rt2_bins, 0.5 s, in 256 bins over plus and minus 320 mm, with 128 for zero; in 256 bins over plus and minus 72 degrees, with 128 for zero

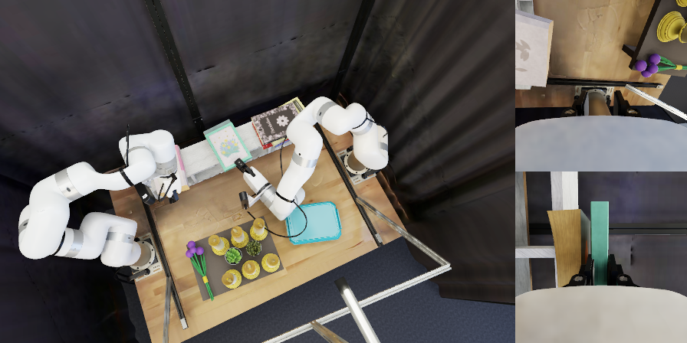R 164 -3 194, 95 31 1, -1 0 100, 14. L 96 287 330, -29 24 -93, -95 -19 25, 31. Camera -294 112 1481, 29 -13 -95, -41 -91 0

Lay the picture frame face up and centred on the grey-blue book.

0 127 127 126 127 128 128 255 128 128 128 128 128 128 163
